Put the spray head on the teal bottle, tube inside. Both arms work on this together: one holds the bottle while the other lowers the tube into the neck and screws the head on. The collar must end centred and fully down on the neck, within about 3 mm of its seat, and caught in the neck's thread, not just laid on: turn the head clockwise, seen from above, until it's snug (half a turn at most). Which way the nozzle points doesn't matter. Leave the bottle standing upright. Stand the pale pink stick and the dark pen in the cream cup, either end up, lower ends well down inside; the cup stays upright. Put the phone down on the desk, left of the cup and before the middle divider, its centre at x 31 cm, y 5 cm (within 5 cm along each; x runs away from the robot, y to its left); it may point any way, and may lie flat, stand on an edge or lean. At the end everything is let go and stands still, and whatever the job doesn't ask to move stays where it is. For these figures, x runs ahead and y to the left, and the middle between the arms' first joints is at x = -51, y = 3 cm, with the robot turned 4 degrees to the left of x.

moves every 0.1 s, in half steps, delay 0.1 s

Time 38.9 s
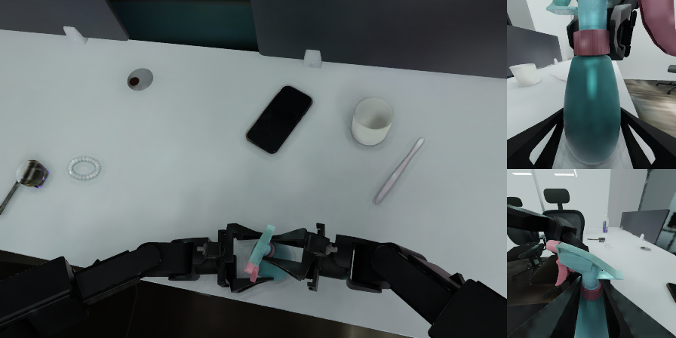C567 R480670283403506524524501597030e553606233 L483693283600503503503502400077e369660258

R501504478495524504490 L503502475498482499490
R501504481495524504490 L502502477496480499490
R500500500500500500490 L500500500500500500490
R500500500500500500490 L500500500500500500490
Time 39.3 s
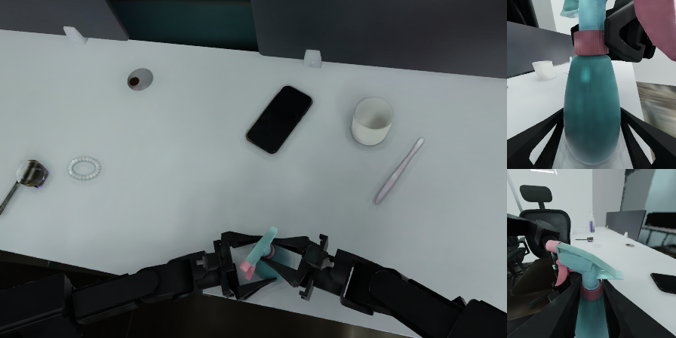C567 R480671282408506538538502592030e555604231 L483694282598503518518500402077e366664256

R507500515504510498490 L501500516503490502490
hold
R501496496 L501498496
R501492496 L501498496
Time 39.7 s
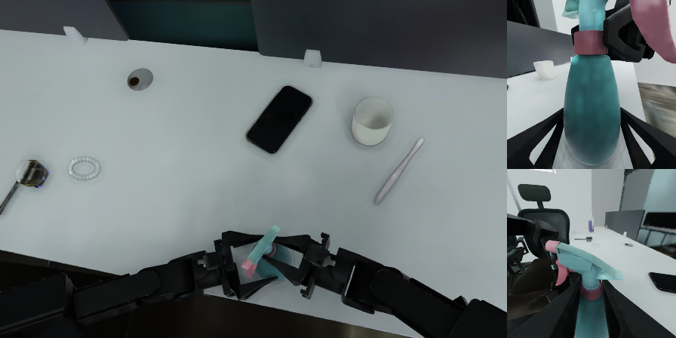C567 R481671284409506540540500591030e555604231 L483694283598503521521501402077e366664256

R501488496 L500500497
R501484496 L501498496
R501482496
R500482497
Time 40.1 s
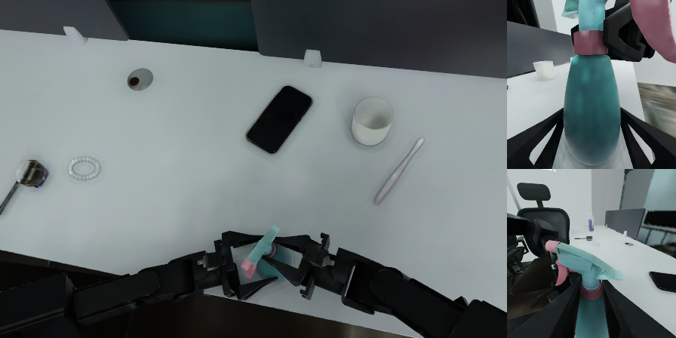C567 R480671283409508540540501591030e555604231 L483694283598503521521501402077e366664256

R500484497
R501486498
R500486500
R498486499
R500486500
R498486499
R500488500
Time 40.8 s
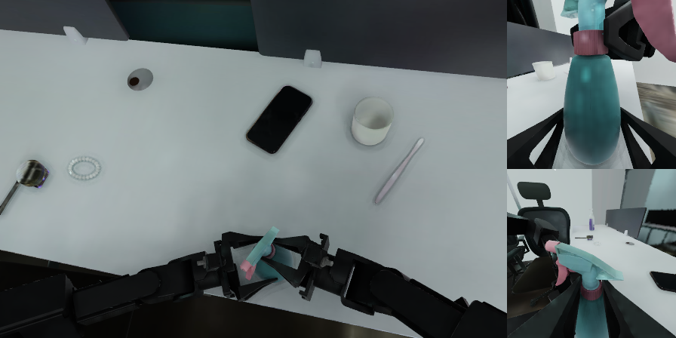C567 R480670283409509540540501592030e555603230 L483693283598503520520501402077e366664255

R500490500
R499490502 L498504503
R500490503 L498504503
R499492502 L498504503
R500492503 L498506503
R499494502 L498506503
R500494503 L498506503
R499494502 L498508503
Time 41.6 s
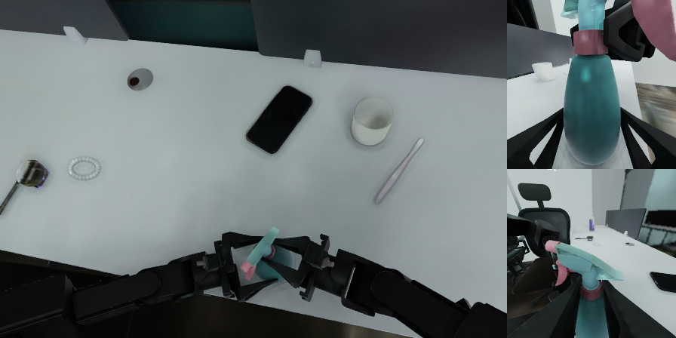C567 R480669283409508540540501592030e556603230 L483692282598502520520501402077e366664255

R500496503 L498508503
R499496502 L498508503
L498510503
R499502502 L498510503
R499508502 L498510503
R498512499500498500515 L498510503
R498514499500498500515 L498512503
R498516499500500500513 L498512503
R503524502 L497514500
